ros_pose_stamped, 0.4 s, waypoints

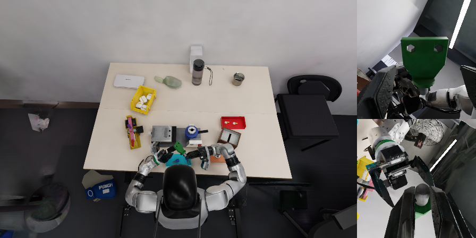R 202 -37 158, -20 98 -2, -49 -8 87, 16. L 234 27 167, 22 -75 62, -69 33 65, 69. Camera 2 0 1058, 41 0 -91, -4 -100 -2
right_pose: {position: {x: 0.2023, y: -0.0371, z: 0.1576}, orientation: {x: -0.251, y: 0.667, z: 0.692, w: 0.114}}
right_gripper: {position: 0.0156}
left_pose: {position: {x: 0.2342, y: 0.0267, z: 0.1673}, orientation: {x: 0.429, y: -0.067, z: 0.389, w: 0.812}}
left_gripper: {position: 0.0691}

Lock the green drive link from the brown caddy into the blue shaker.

right_pose: {position: {x: 0.2010, y: -0.0366, z: 0.1602}, orientation: {x: -0.258, y: 0.665, z: 0.692, w: 0.114}}
right_gripper: {position: 0.0000}
left_pose: {position: {x: 0.2336, y: 0.0263, z: 0.1672}, orientation: {x: 0.430, y: -0.068, z: 0.389, w: 0.812}}
left_gripper: {position: 0.0698}
